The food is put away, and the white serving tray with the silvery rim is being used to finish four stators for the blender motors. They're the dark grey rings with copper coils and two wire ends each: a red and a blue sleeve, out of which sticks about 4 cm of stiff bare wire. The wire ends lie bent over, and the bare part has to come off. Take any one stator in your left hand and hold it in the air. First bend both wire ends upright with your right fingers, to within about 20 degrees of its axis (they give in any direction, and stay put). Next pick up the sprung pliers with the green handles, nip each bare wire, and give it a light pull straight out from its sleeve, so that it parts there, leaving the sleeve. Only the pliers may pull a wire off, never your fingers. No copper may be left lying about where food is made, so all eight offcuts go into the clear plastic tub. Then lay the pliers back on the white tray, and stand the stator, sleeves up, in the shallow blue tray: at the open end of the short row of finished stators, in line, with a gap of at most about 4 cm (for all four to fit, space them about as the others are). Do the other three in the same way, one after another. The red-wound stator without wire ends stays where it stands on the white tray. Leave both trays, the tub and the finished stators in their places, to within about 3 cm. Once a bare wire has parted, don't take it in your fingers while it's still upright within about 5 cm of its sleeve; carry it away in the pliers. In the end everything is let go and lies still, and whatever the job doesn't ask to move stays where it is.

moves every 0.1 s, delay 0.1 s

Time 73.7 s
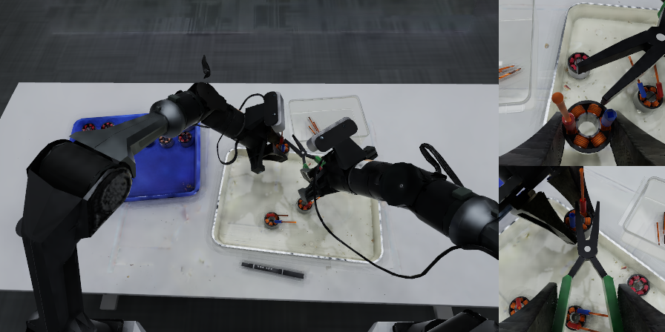C561 R532642327462574556584501555046 L518653343570572499499500400034

R499497500
hold
hold
hold
R495499505
R491499510
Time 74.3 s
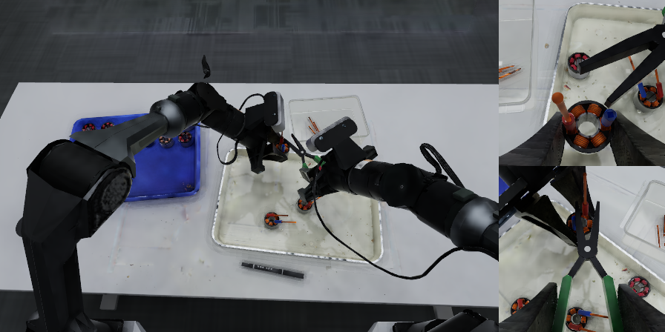C561 R531641327461573557583501556046 L518653343570572499499500400034

R489499514
R490503515
R494505510
R497506505
R499506502499501499460
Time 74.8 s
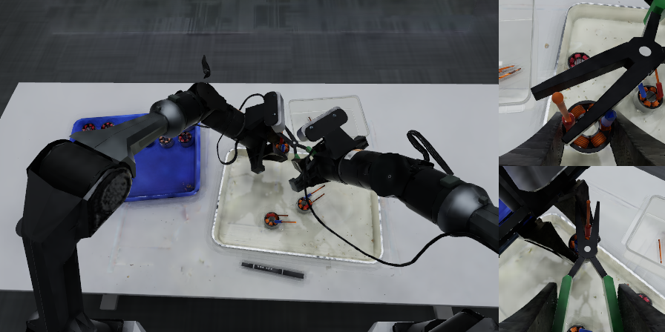C561 R528639331461572558583500556046 L518653343570572499499500400034

R500505501499500499460
R500505501499500499467
R501505500498500499471
R501505500498501500471
R501504500498501500471
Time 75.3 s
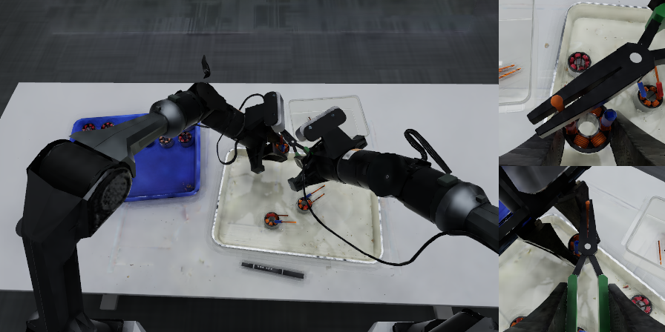C561 R527639332461572558583500556029 L518653343570572499499499400034

R500497499
R500489499
R500482499
R500476499
R500479499
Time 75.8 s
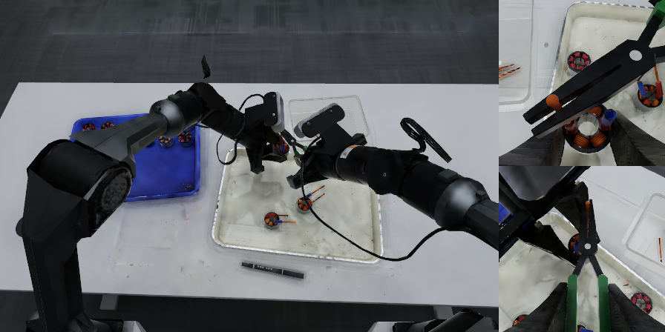C561 R527638332462574556583501556029 L518654343570572498498499400034

R500483500
R500487500503499501490
R500491499
R501491499
R501491499
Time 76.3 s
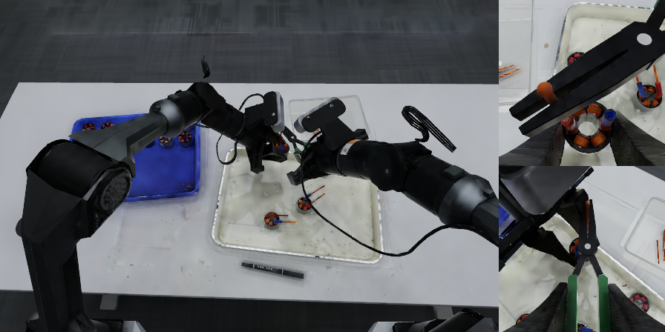C561 R527635332462574556583500556029 L518653343570572498498499400034

R501494500
R501497500
hold
hold
hold
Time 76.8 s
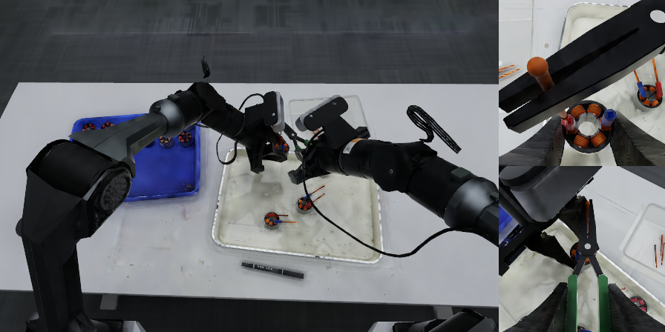C561 R527633332461573557583500556029 L518653343570572499498500400034

hold
R505502500500501499490
R509503499
R519507509497503496490 L490501502499497502490
R527513517493503494490 L480502505499494505490
R521512515493502495490 L481501504499495504490
R520516519491501494490 L479499506500493505490
R521519523489501493490 L478498506500492505490
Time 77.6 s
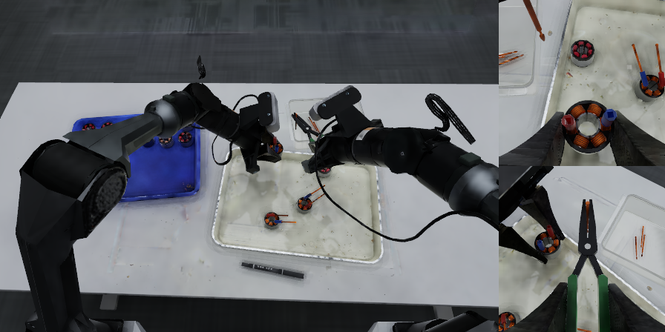C561 R535634337467576555585499553029 L514654344567574500503498400034

R525521528487502493490 L476499506499490506490
R526524529486501492490 L474499507499489506490
R527528528485501491490 L473499508499488506490
R526529526485501491490 L473499508500488506490
R526532524485501492490 L473499508500488506490
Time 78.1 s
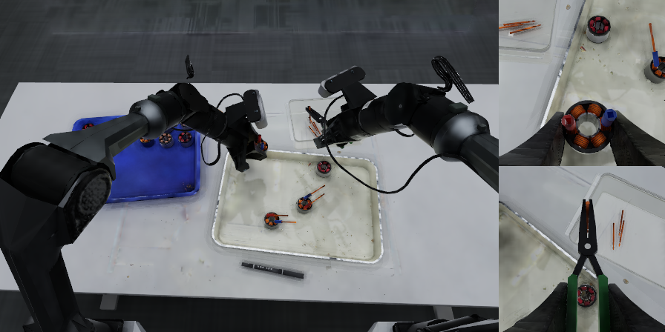C561 R544641349475587543586500551029 L505655346561579507516497401034

R526534523485502492490 L473499508500487506490
R525535522485502492490 L473499508500487506490
R523538520485503492490 L470499508501486506490
R521541518484503492490 L467499509501484506490
R516534511488502494490 L474499508501487505490
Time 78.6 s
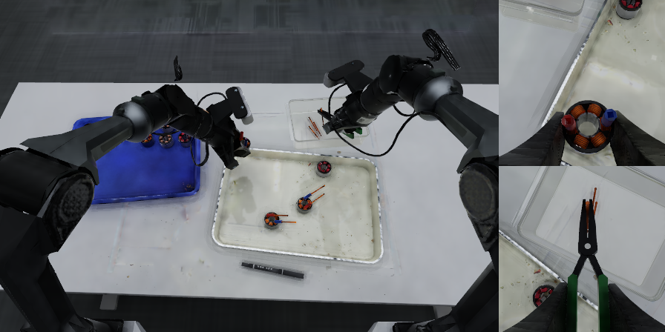C561 R553652359484595527587501549029 L495655349553583517533498405034

R511529504492502496490 L472499509502486505490
R507524500495501498490 L469499509502484505490
R505517500497501498515 L463499510503480505490
R504512501498501498515 L461499512504479505490
R502500497500501499513 L460499513505478505490
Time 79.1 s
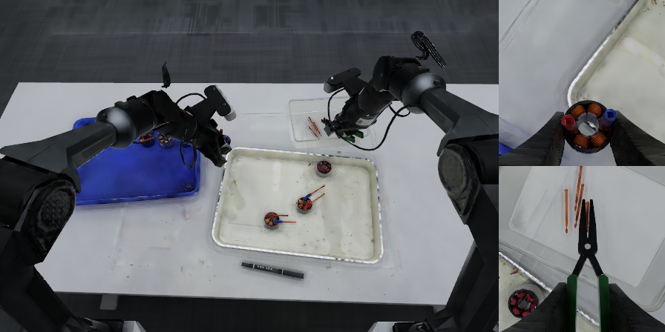C561 R556661361488598518588502548037 L483656351542586528552502415034

R502492493 L461499513505478504490
R500490479506504501500 L462498512506479503490
R499489466510506502500 L464497512507480503490
R499494470510506502500 L472497510506485502490
R496498470512507503500 L475496510507486501490
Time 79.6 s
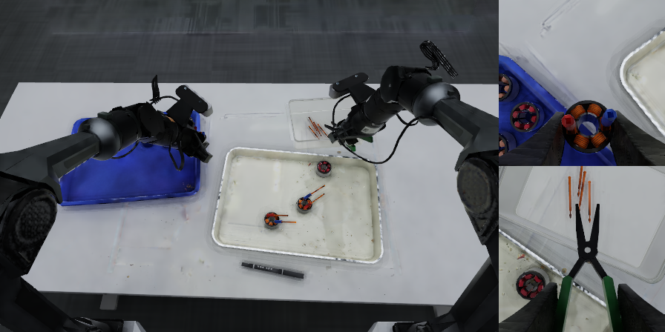C561 R558657354488596524589500545046 L469657355528586543574509433034

R494500467514508504500 L474496509507487501490
R493502465515508504500 L474496509507486500490
R493505464516508505500 L472496510508486500490
R492507464518508505500 L471496511509486499490
R493506470516507505500 L475495510509488499490
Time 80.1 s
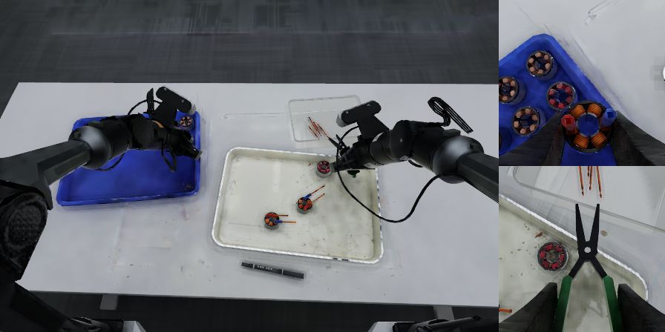C561 R556658339487589543593496535046 L459657357518583553585514449034

R493510471515507504500 L475495510509488499490
R492513470515507504500 L475495510509488498490
R492516468515508504500 L475495510509489498490
R491520469513508505500 L475494510508490497490
R490522471511506505500 L476494509508490497490
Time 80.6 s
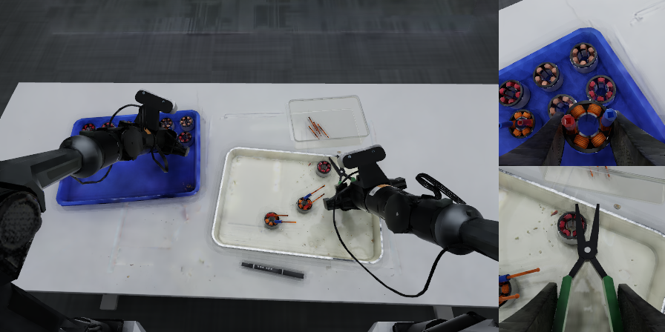C561 R553663325488579560597496525046 L450658360511578562592516464034

R490526472509507506500 L475494509507490496490
R494520480505505505500 L482495507506494498490
R496521483502504503500 L478495508506493497490
R496525483500503502500 L472496509506491496490
R496527486 L466498511506489495490
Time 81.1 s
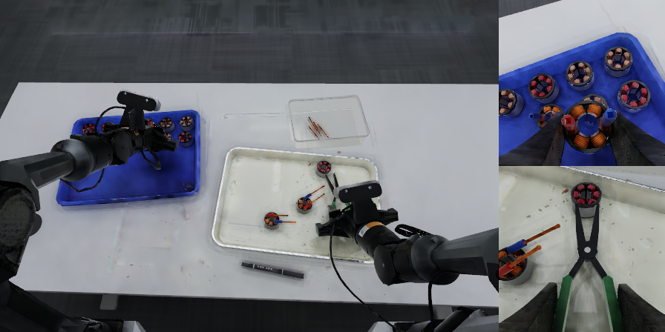C561 R549671316488572568598499518046 L441657362505574568596514478034

R499524491 L465500511505489494490
R500514496 L468504510503490495490
R499508496 L471506509502491495490
R499504495499498499522 L475508508502492496490
R500504494499498499522 L479507509502493496490
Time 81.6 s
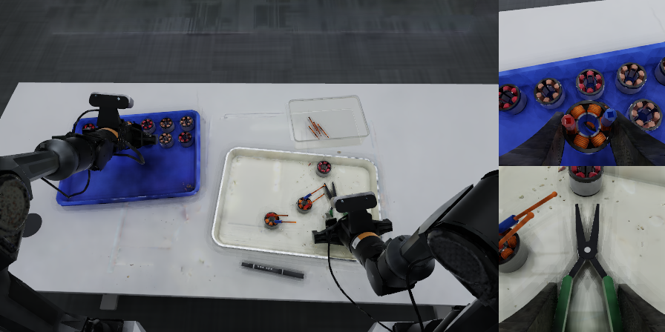C561 R549677315490572569599500515051 L427659365498572570599509494034

R500504494499498499511 L483507510502495496490
R500504494 L486508510502495496490
R500494493499496501500 L490508508502497496490
R501484491499495503500 L492509507502497496490
R501476488500491502500 L495507507502498496490
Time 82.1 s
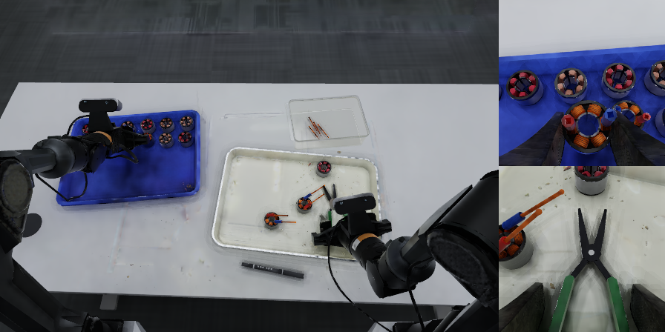C561 R548676314487571569598501518067 L421665366496572569600504502034

R502477487501489500500 L497505507502499497490
R503481487501488499500 L498502506
R502487490500490499500 L499500506
R501490491500492498500 L500499506
R502491492500494498500 L500499505502500500490
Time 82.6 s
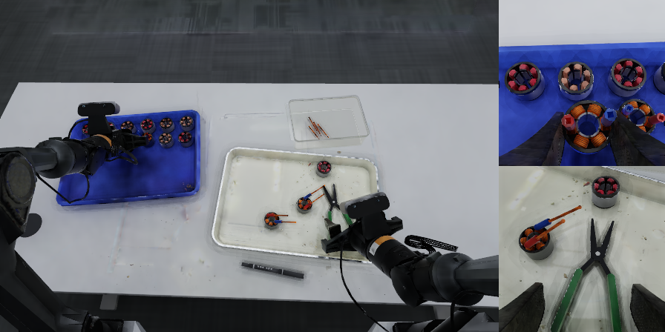C561 R549668310477570568595503530067 L420668367497573568600500504034

R503492492500495498500 L500499505
R503493493500496498500 L500499505
R502494493500496498500 L501499505502501500490
R503493494500496498500 L501499505
R503494494500496498500 L501499505
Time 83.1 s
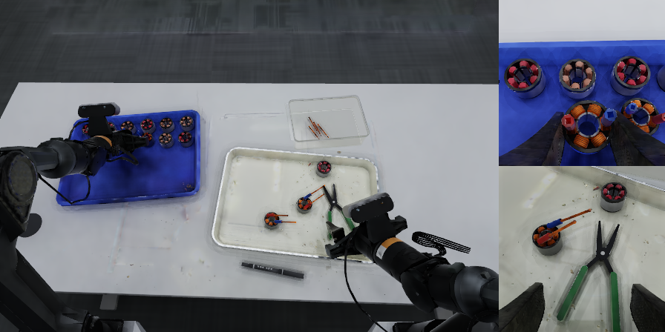C561 R549664308473569567593502536067 L420669367496573568600500505034

R503496496499497498500 L501498505
R502499497 L501497505
R502500499 L501497505
R502499500 L501497505
R502498501 L500497504
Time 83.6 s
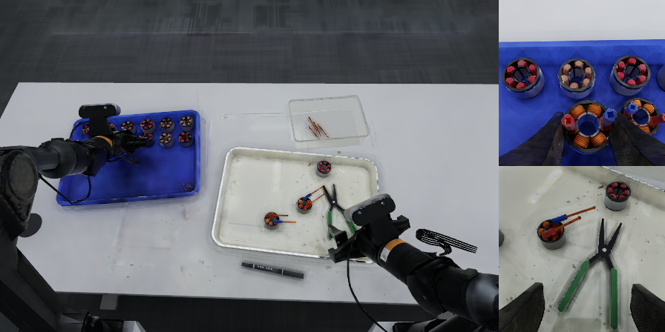C561 R549663306472570565592500540067 L420669367497573569600500505034

R502499501 L500497503
L500498502
hold
hold
hold
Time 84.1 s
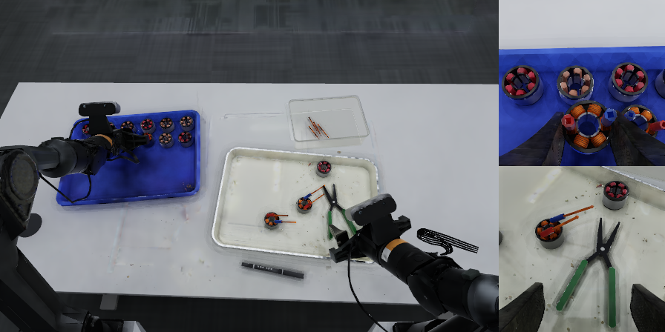C561 R550663306472570565592500539067 L420669368497572570600500504034

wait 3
L498507501
L497514503499500499490
L497518503
L498519503
L500515502
L500512502
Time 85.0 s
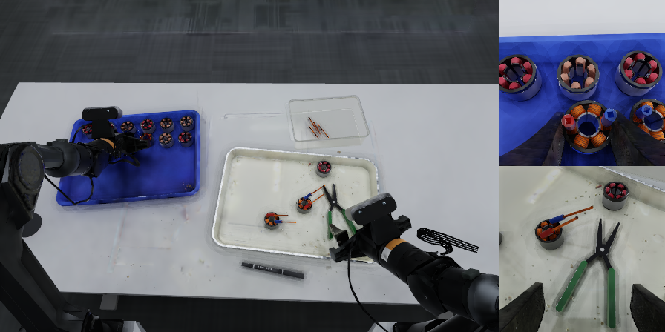C561 R550663306472570565592500539067 L419675369498573569600499503034

L500506501
L500503501
L500501501501499500514
L500501500500499500510
L500501500500499500508
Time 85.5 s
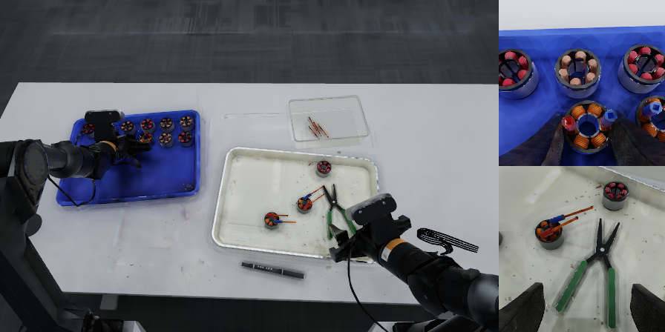C561 R550663306472570565592500539067 L419677369498572569600500503039

hold
L501501499
L501501499
L501489491
L501477484500500501500
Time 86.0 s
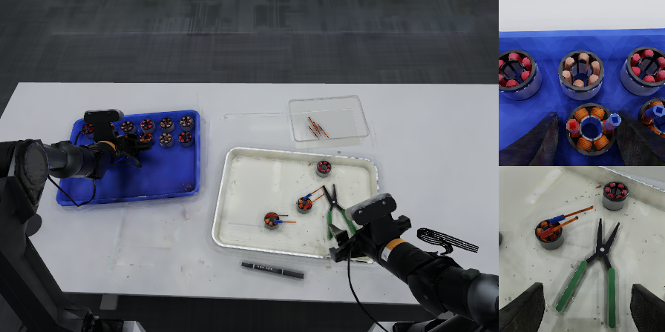C561 R550663306472570565592500539067 L419676369497572570600500504043

L505462473499502504500
L508455465498503507500
L517459460497505507500
L526467459496507506500
L532481462495508503518
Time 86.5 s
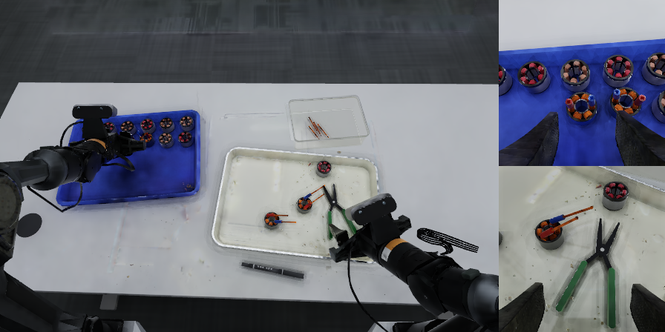C561 R550663306472570565592500539067 L421661361495570571600505502043

L535491466494509501518
L535497469495509500509
L537500471495509499500
L538502472496510499500
L539503473496510499500
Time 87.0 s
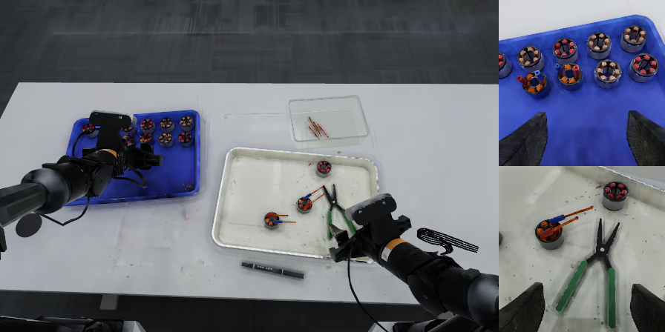C561 R550663306472570565592500539067 L436655348504573568599507488060

L527503479497507499500
L527503479497507499500
L530504477497508499500
L537505473497510499500
L527504479498508499500
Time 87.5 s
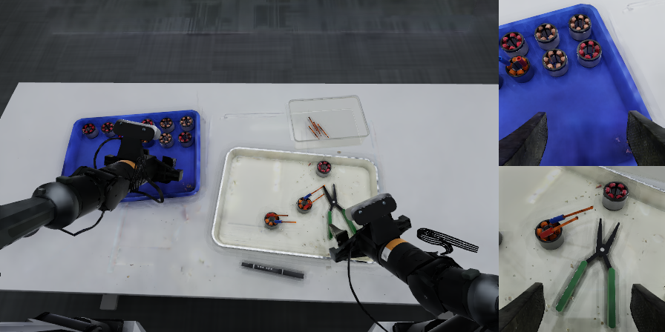C561 R550663306472570565592500539067 L449655342513574566597504476060

L527505479498507499500
L530505478499508499500
L537505476499510499500
L527503482500507499500
L527503482500507499500
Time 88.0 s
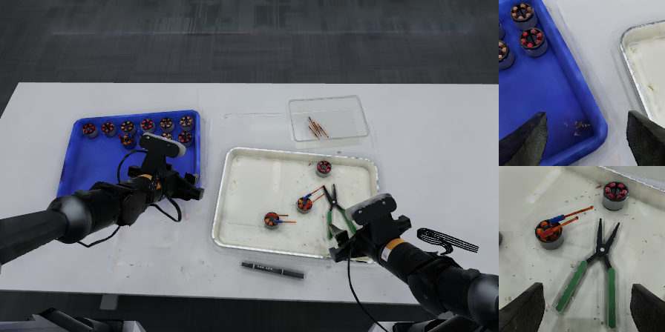C561 R550663306472570565592500539067 L462657333523576561593501464060

L530505480499507499500
L536507477499509499500
L526507482499507500500
L525510482499507501500
L528512480498507501500
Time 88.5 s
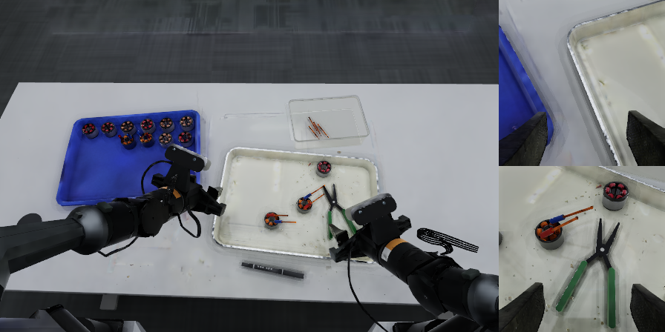C561 R550663306472570565592500539067 L476658326532575558588499453060

L534513476498508501500
L525510482498506501500
L527508484499506500500
L531508484499507500500
L537509480499508500500
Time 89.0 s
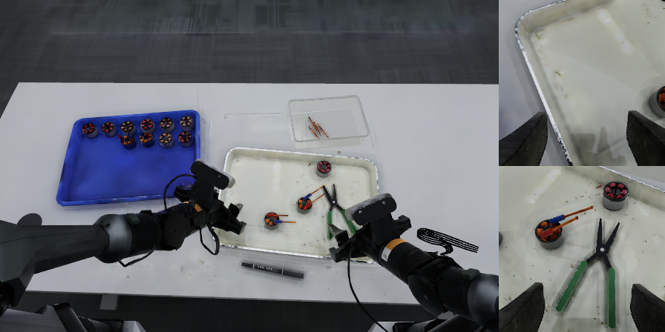C561 R550663306472570565592500539067 L488663318536577553583499445060

L527507485499506500500
L524507487500505501500
L522508488500505501500
L523508488500505501500
L519507490499504501500
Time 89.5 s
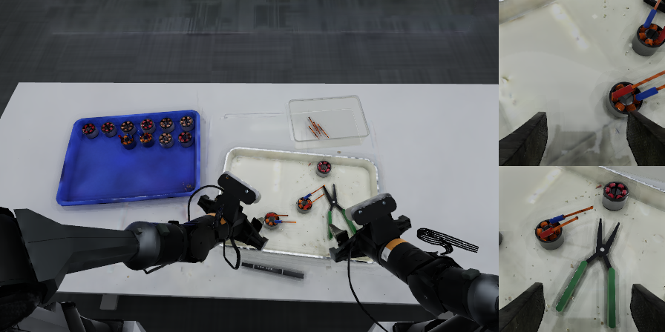C561 R550663306472570565592500539067 L499666312540577549578499438060

L516505492499503501500
L511504494
L509504495
L508505496500502501500
L508505497
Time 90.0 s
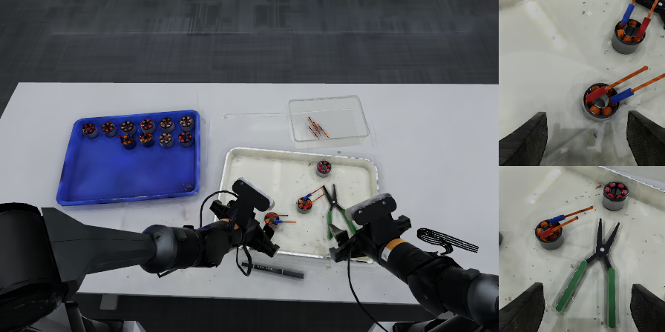C561 R550663306472570565592500539067 L504668310541578547577499436060

L508506497
L508506497
L507505497500501501500
L505502498
L504501498
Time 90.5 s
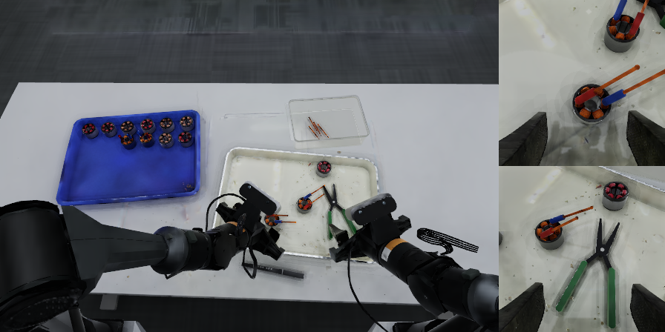C561 R550663306472570565592500539067 L507670309540579547576500435060

L502500499
L501500498
L501500498
L501500498
hold
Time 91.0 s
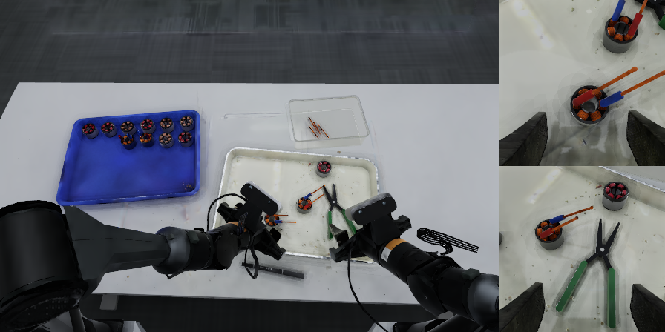C561 R550663306472570565592500539067 L507670309540579547576500435060

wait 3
L504508505
L508516509
L510519512
L509518514
L505510511
L502505508
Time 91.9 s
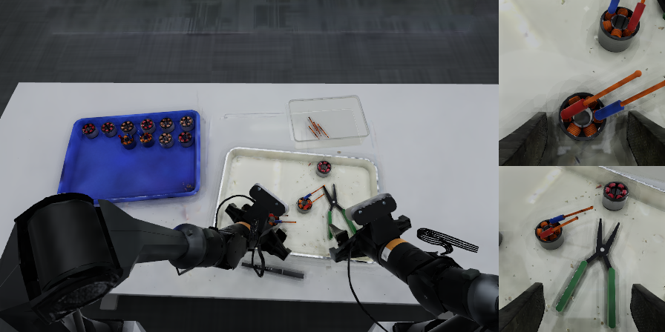C561 R550663306472570565592500539067 L511677311540579545574500433060

L500501505500499499460
L500500505500499499460
L499499504500499499460
L499500503500499499468
L499500503500499499468
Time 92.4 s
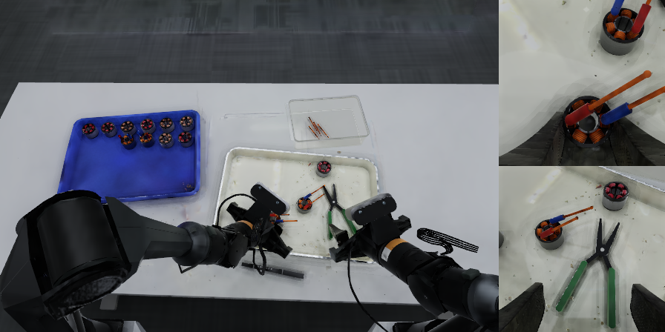C561 R550663306472570565592500539067 L511677312541579546575500433034

L499500502500500500468
L501490509501501499490
L502481515501501498490
L505474522500509501490
L508471526500518504490
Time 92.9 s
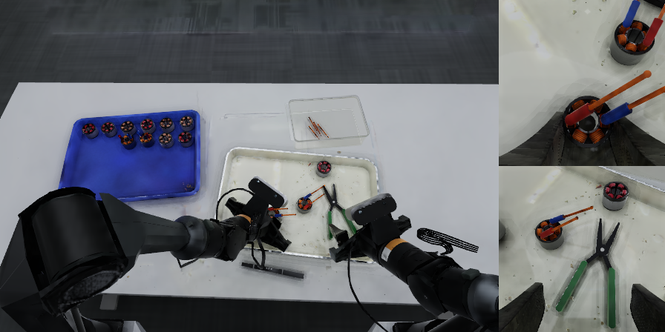C561 R550663306472570565592500539067 L511675316541579546575499434034

R493493507502498501460 L508473526499524505490
R487487513504497502460 L507475524498527505490
R480480521507494504460 L507478520498527503490
R476478524508492505466 L508480517498526500490
R478482519507492504478 L507486511498520499490
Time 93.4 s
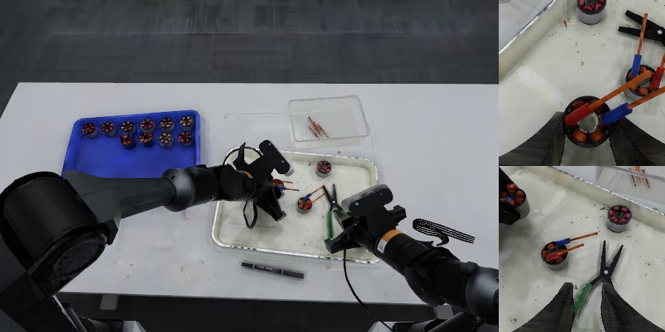C561 R546658311468566568591500542013 L514665328549581532552503415034

R477481521508492504500 L506488510497520499490
R476480523508492505500 L506487511497520498490
R479483521507493504500 L506488509498518498490
R480483520507493505500 L505488508499519498490
R481485518506493504500 L505489507499518498490
